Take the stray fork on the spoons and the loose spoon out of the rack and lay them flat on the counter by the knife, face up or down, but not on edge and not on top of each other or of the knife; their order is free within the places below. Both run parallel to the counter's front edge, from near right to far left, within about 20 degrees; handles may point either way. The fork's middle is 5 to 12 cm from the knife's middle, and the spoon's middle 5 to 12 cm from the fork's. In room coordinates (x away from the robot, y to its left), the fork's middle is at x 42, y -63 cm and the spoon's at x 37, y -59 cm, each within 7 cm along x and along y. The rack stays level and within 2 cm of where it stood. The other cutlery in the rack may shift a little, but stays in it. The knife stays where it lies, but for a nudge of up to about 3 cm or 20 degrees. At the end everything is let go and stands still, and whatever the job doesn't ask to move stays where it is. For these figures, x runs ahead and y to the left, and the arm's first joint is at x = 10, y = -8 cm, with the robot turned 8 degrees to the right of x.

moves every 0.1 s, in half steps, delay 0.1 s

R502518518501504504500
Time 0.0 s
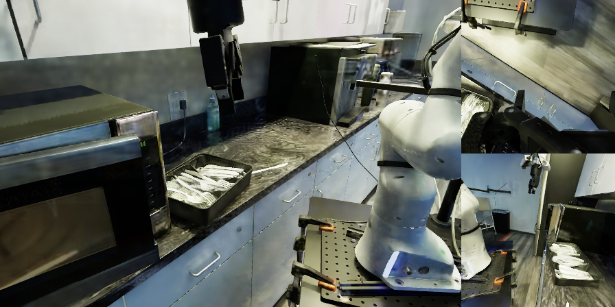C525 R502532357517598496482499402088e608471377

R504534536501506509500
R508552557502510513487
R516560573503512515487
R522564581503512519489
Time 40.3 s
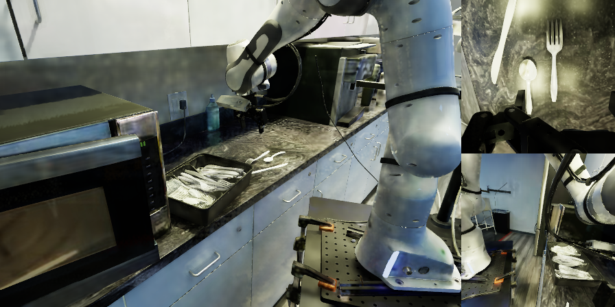C525 R522597514518597517427501569087e566481411

hold
hold
hold
hold
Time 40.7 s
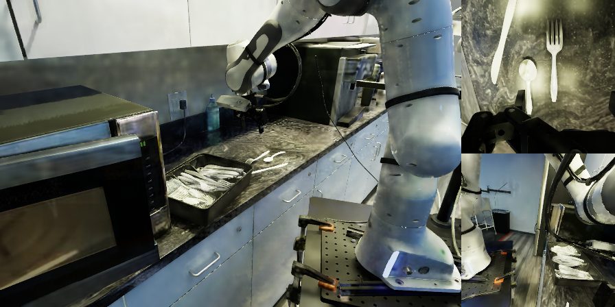C525 R522597514518597517427501569087e566481411

hold
hold
hold
hold
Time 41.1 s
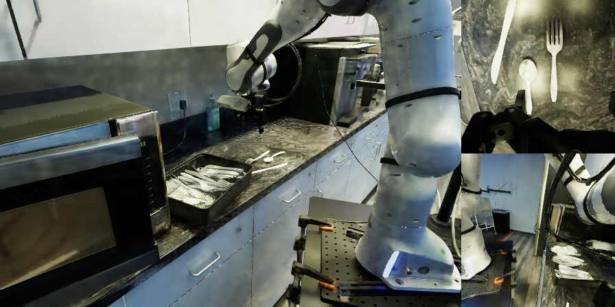C525 R522597514518597517427501569087e566481411

done
